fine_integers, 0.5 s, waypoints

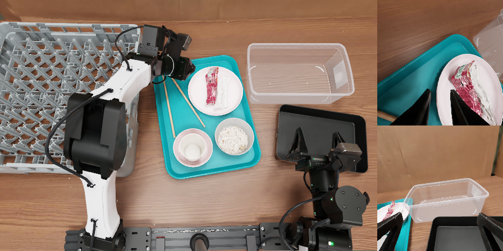R 245 -284 187, 99 -10 -5, -11 -99 -11, 94. L 517 31 77, 36 -61 -70, -52 -76 39, 27. Camera 71 36 790, 33 0 -95, -3 -100 -1
24491,-28363,18689,-22563,2442,-21657,9400,51720,3065,7693,24100,-5584,7076,2686

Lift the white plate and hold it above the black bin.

24492,-28364,18687,-22563,2442,-21657,9400,50510,1937,1919,24560,-4964,6686,2631
